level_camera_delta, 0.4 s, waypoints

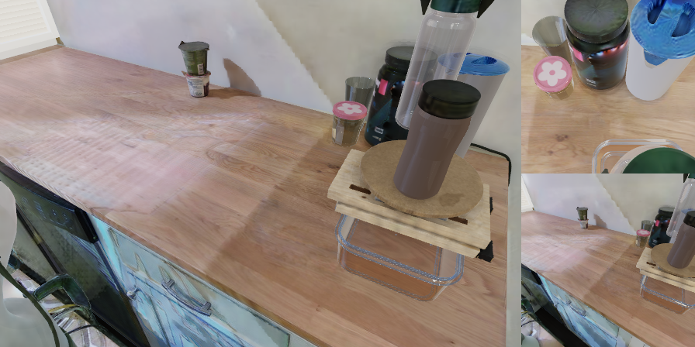R 258 85 476, 15 94 30, 88 1 -48, 57. Camera 468, -1 62 79, 100 1 0

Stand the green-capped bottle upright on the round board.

R504501498500500499485
